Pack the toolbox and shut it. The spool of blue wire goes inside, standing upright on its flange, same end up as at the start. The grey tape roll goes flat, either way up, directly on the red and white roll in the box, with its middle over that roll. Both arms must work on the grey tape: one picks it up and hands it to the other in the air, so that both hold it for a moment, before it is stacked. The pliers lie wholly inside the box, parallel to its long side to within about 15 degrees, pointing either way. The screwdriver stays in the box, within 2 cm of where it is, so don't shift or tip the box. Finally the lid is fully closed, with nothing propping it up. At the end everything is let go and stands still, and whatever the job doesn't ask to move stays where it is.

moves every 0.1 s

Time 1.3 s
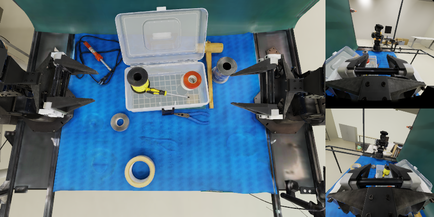C578 R545592282400501500500480598062 L460591285600497499499494400062

R502504505499502494500
R504508510498504488500
R506511519495508480500
R507510524493510475500
R509511528492513472493
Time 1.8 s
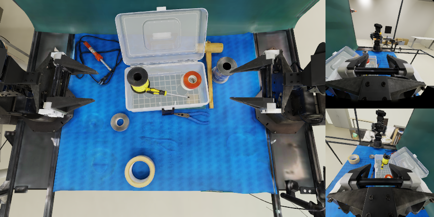C578 R547598287403525507503484599062 L460591285600497499499494400062

R510512527491513471493
R510513528490514471493
R510514528489515470500
R510513527488516471495
R509513527489517471500
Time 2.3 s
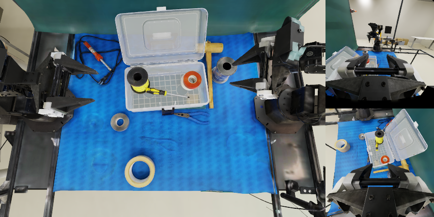C578 R553607300432571518521496598051 L460591285600497499499494400062

R510513527488517472495
R510513528488517472500
R510512529487518473495
R510512528487518473500
R509513526487517473495
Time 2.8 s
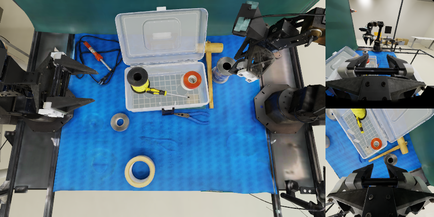C578 R557616312476596512545500589044 L460591285600497499499494400062

R509515523486516472500
R507524519490513481500
R505532516495509490500
R501529510499505497500
R501525505
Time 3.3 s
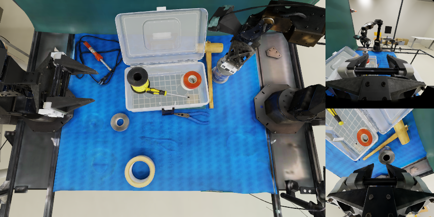C578 R559628318499600502558499582042 L460591285600497499499494400062

R501513502
R502505501
R502500501
R501499501
R502499501
R502498501
R501498501
R500498501
R500498501
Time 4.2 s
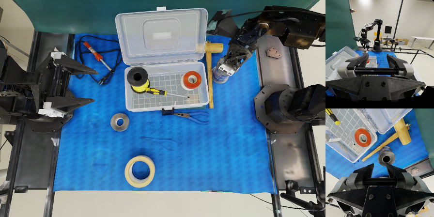C578 R559631319500600502558498581042 L460591285600497499499494400062

hold
R500498500
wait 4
R501509500
R503518499
R505529499
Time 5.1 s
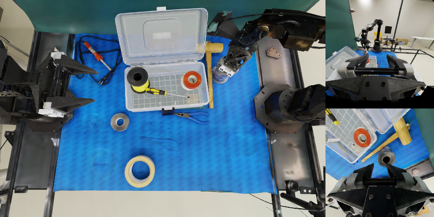C578 R559634319498600503558498581042 L460591285600497499499494400062

R505536499499501499500
R503535499
R502531499
R501525499
R500522499
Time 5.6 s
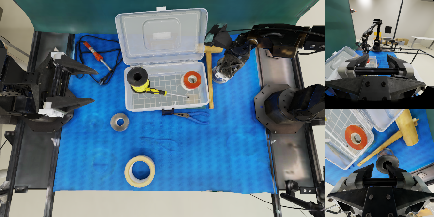C578 R560646319499600503559498581042 L460591285600497499499494400062

R501515499
R501508498
R502505498
R502504499
R501504499
R501504499
R501504499
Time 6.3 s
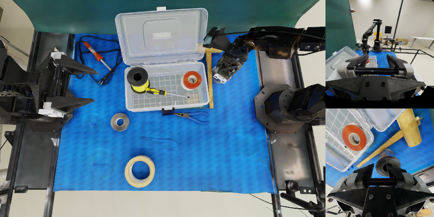C578 R560648319499600503560499580042 L460591285600497499499494400062

R501502499
R502502499
R501501499
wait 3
R500500500500500500460
R500500500500500500460
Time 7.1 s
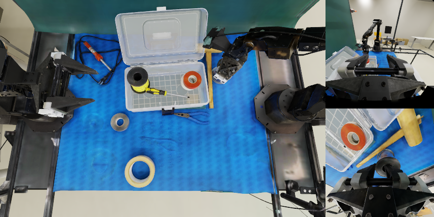C578 R560649319500600502560498580027 L460591285600497499499494400062

R500500500500500500474
R500500500500500500475
R500500500500500500475
R499500499500500500475
R499490500 L500506499499500506500
R500481500 L500513498499500512500
R498464501 L499520496498501521500
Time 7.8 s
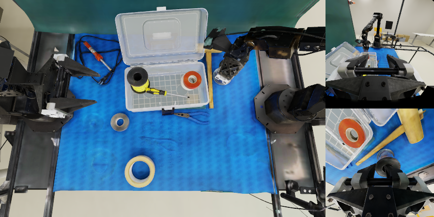C578 R562647317503600500559498580026 L460596284600508498499492400062

R494448503502499503490 L499524495497501527500
R491432504503498504490 L499527494497501530494
R490423503503497504490 L500528494498501532494
R472429498503492504490 L500528493499501532493
R455438492503486504490 L499528494499500532500
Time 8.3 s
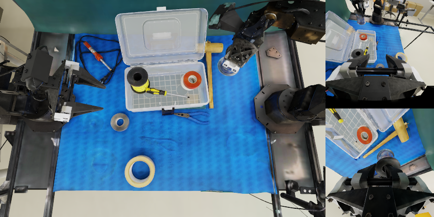C578 R557622317502600501556498583026 L459611282584554496503488401054

R437460486502483503490 L499528494499499532494
R428479484501482503490 L499528494499499532500
R424489483501484503490 L499527494500499532495
R423491482501485503490 L499526494500499531500
R423491482502487503490 L499527493501498531495
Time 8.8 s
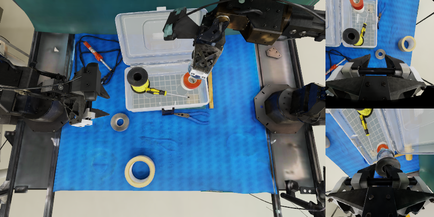C578 R527617310502600501534499594026 L457626279546589496511490401047

R423490481501487504490 L499526494502498531500
R436501485501490504490 L499527495503498531494
R450513489501493504490 L499526496503497531500
R471516495502497504490 L500532497502498520500
R484512498502498505490 L502537496501500509500
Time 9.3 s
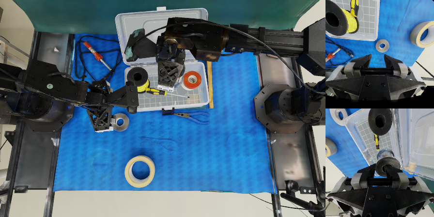C578 R507626304502600501524499597026 L456642277504600500516499401041

R491501500501499505490 L503531497
R495495500501499504490 L500525498
R497491500501499503490 L498513499
R498491500501499503490 L498503499
R498491500 L498499499
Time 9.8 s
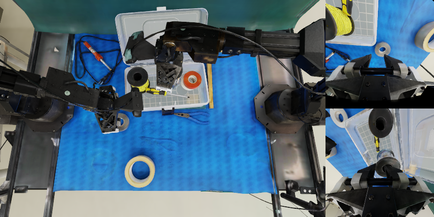C578 R506628305501600501523499597026 L457650277503600500516500401041

R497490500501500503490 L498499499
R498490500501500503490 L498498499
R498490500 L498497500
R498491500 L499497500
R499491499 L499497499
R498492499 L499498499
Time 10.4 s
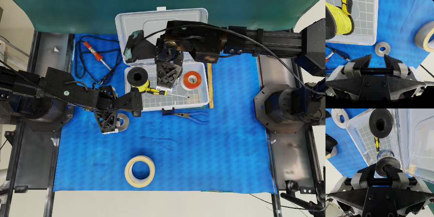C578 R505627305500600501523499597026 L456650277503600500516500401041

R499494500
R499497500
hold
hold
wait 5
R497508503 L498508502500494500500
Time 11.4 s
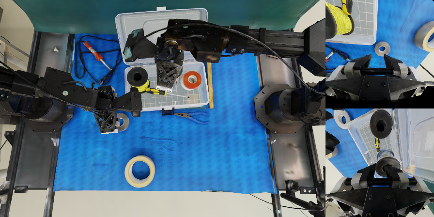C578 R505625304498600501523499597026 L456650277504600500517500401041

R494517505 L497516502500489500500
R491529509 L496525503500487500500
R489541511 L495532504500486501500
R493548509499500497490 L496532503500491501500
R498547508500501497490 L498528503500496501500
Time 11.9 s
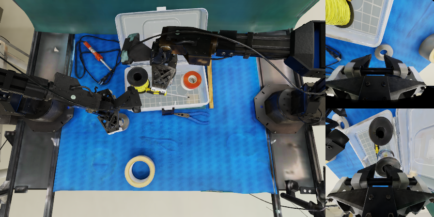C578 R500633306495600502522499597026 L455660277504600501533499406041

R503545505500501496490 L499523502
R505542504499501496490 L499520503
R506537503499500495490 L498513503
R506533502499501495490 L498507503
R507526503499501496490 L498504502
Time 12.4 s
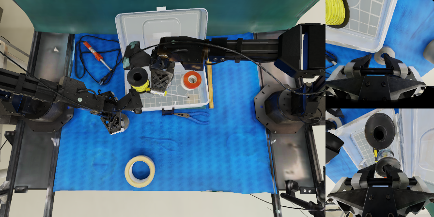C578 R499642307495600503523498597026 L455665277505600501533499406041

R507521503499501496490 L498504502
R507520501499500495490 L498504503
R508519500499500495490 L498504503
R507518500499500496490 L499502502
R507517500499500496490
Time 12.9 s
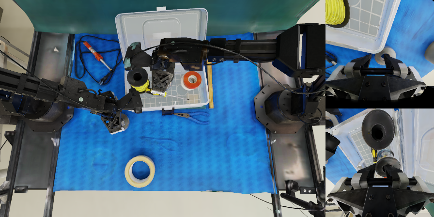C578 R500644308496600503523498597026 L454666277504600501534499406041

R505513500499500496490
R503507500
R502504500
hold
hold
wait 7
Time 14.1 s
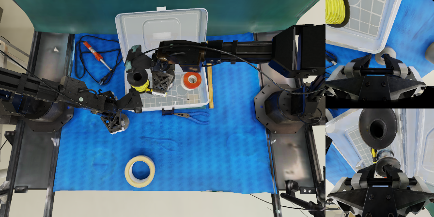C578 R501647307498600502523498597026 L454666278503600501534500406041

R500501500500501500515 L500500501500500500460
R500500500500501500515 L501500500500500500460
R500500500500500500513 L500500500500500500475
L500500500500500500478
L500500500500500500478
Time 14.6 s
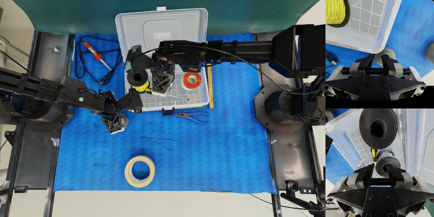C578 R501647307498600502523499597039 L454666278503600501534500406023

L501500500500500500478
hold
R499492501 L501490500
R497483502 L501480500
R495468502502500508500 L503464500499503487490
R493456502503500516500 L507451499498506475490
R494447498506499528500 L506447499498509467490
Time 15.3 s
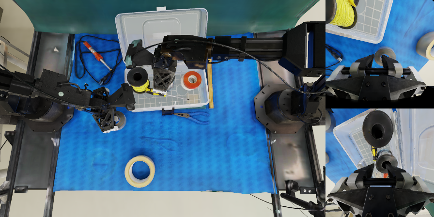C578 R501640308490599504523499597039 L454654278519598499530493405023

R495446495507498534500 L505446500499510465490
R496450485507496538500 L509448503500509464490
R498455477507494538500 L513448504501507463490
R498459469506492538500 L519450509502504463490
R498461464506491538500 L523451511504503463490
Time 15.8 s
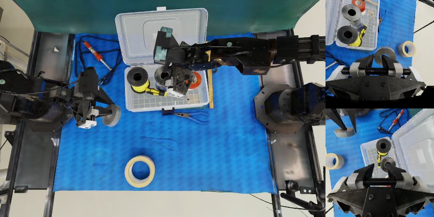C578 R502622302440579511518500598039 L460632280567574496513482403023

R499463464505491538500 L526452513506502463490
R499462464504491538500 L528452514507501463490
R500463465503491538500 L529452514508500463490
R501463465502492538500 L529451514509500464490
R501463464502490537500 L529453514510498464490
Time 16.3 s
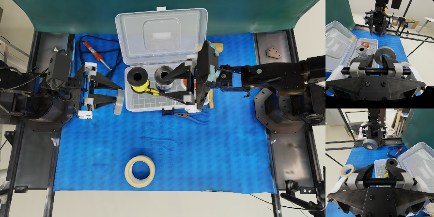C578 R503608289406534506507500600040 L472611287596528501505489401023

R502464464501490537500 L529456513511497464490
R503470470500493530500 L533465512508497473490
R502477476500494523500 L537473510505498482490
R500492485500497512500 L535482506503499490490
R500499491500498505500 L531486503502500494490
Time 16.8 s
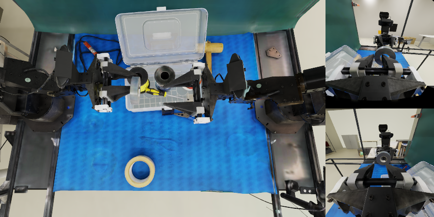C578 R504597280400498499499501600040 L485601291600499506506496400023

R499502494 L520491500501500496490
R499503495 L510491500501500497490
R499504495 L505491500501500497490
R499504495 L504491499501500497490
R499502496 L504492499
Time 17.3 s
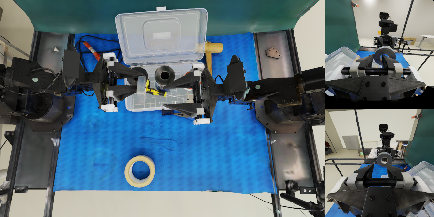C578 R504598280400498499499500600040 L488601291600498507507496400023

R499502497 L503491499501500497490
R499501498 L502494498
L501496499
L501497499
hold
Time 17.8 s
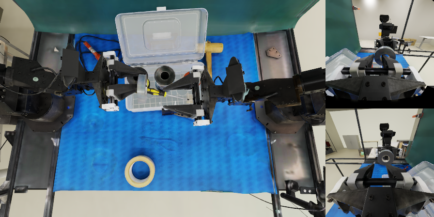C578 R504598279400498498498501600040 L489599292600496507507497400023

hold
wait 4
L509500501
L517500503
L521501503
L522501503
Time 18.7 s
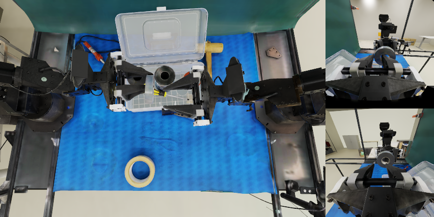C578 R504598279400498498498501600040 L495599291600496506506498400023

L520500504
L519499504
L517499505
L515500505
L509500505
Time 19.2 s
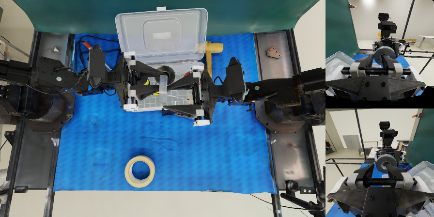C578 R504598279400498498498501600040 L502599291600496506506498400023

L504498505
L500499504
L499499505
L499499504
L499499504
L499499503
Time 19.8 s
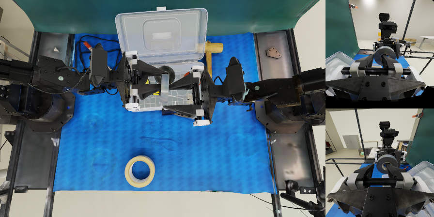C578 R504598279400498498498501600040 L503599292600496506506497400023

L499499502
hold
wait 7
R498502501
R495502500
R496503500
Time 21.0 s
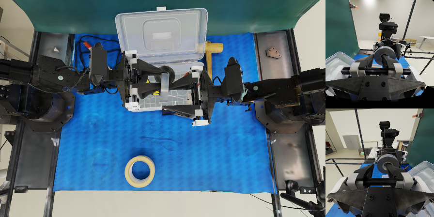C578 R503599279400498498498501600040 L503599292600496507506497400023

R498502500
hold
hold
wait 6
R500499500500500500460
R500500500500500500460
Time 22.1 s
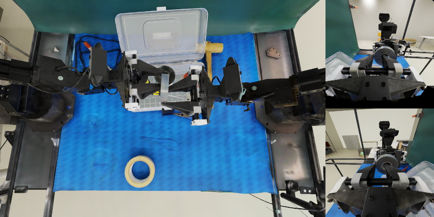C578 R502599279400498499498500600025 L503599292600496506506497400023

R500500499500500500475
R500500499499500499477
R500500499499500499477
R500500499499500500478
hold
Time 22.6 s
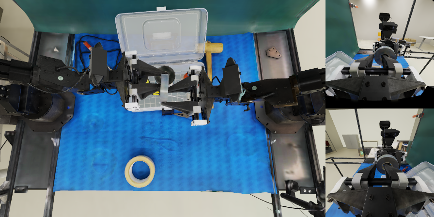C578 R502599279400498498498499600023 L503599292600496506506496400023

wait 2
L500498501
hold
L501499500500500500516
L501499501500500500516
L500499500500500500512
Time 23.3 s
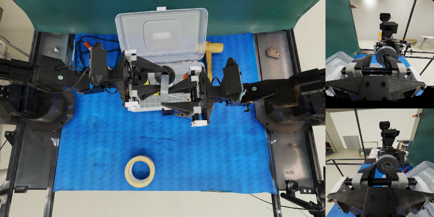C578 R502599278400498498498502600023 L503599293600496507507498400036

L500499497
R501501502 L501500497
R501501502 L501500497
L501501497
L491501498
L481500497
